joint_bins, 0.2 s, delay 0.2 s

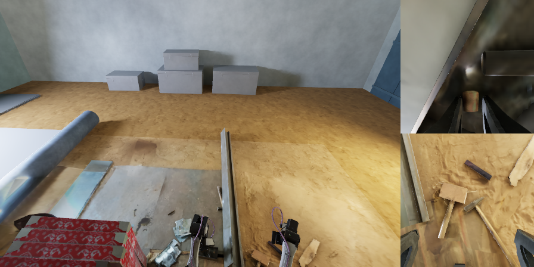R joints -12 75 92 -80 -5 -10, 277 -270 431, 46 0 -89, 0 -100 0, 90. L joints 2 122 47 -17 0 55, 277 243 25, -2 0 -100, -80 -61 2, 18. Camera -512 7 1625, 81 26 -53, 30 -95 0

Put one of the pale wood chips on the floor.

128 128 128 128 128 128 255 127 128 128 128 128 128 20
